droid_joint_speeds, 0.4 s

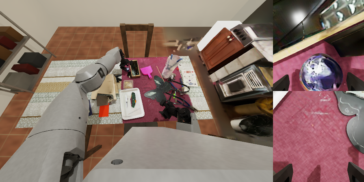R joints 38 0 -1 136 61 -38 78, 265 -152 106, 30 35 -89, 76 -65 1, 69. L joints 62 20 -80 -31 -2 -11 69, 745 182 34, -7 -26 -96, -96 29 -1, 71. Torso joints -271. Base. Head 0 68. Camera 163 62 760, 38 1 -93, 0 -100 0

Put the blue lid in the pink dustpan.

[0.00, 0.00, 0.00, 0.00, 0.00, 0.00, 0.00, 0.23, -0.01, -0.04, -0.01, 0.07, 0.00, -0.03, -0.02, 0.20, 0.000, 0.000, 0.000, 0.000, 0.00, 0.00]
